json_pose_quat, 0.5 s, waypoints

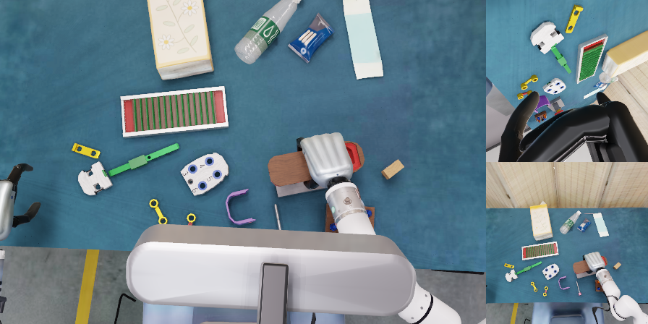R 391 -122 127, -12 49 -86, 97 23 0, 57, tips -27 94 124, -41 139 140, -43 79 92, -54 79 74, -68 84 61. L 321 419 184, 42 -62 -67, 88 10 46, 65, tips 36 81 129, 53 140 138, 49 78 87, 63 78 74, 72 83 55. Camera 209 1 1117, 19 1 -98, 3 -100 0
{"right": {"position": [0.391, -0.122, 0.127], "rotation": [0.207, -0.598, -0.757, -0.163], "gripper": 0.057, "thumb": [-0.027, 0.094, 0.124], "index": [-0.041, 0.139, 0.140], "middle": [-0.043, 0.079, 0.092], "ring": [-0.054, 0.079, 0.074], "little": [-0.068, 0.084, 0.061]}, "left": {"position": [0.321, 0.419, 0.184], "rotation": [0.402, 0.670, 0.621, -0.062], "gripper": 0.065, "thumb": [0.036, 0.081, 0.129], "index": [0.053, 0.140, 0.138], "middle": [0.049, 0.078, 0.087], "ring": [0.063, 0.078, 0.074], "little": [0.072, 0.083, 0.055]}}

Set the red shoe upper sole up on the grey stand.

{"right": {"position": [0.391, -0.124, 0.116], "rotation": [0.203, -0.604, -0.754, -0.159], "gripper": 0.033}, "left": {"position": [0.321, 0.420, 0.184], "gripper": 0.071, "index": [0.053, 0.139, 0.138]}}
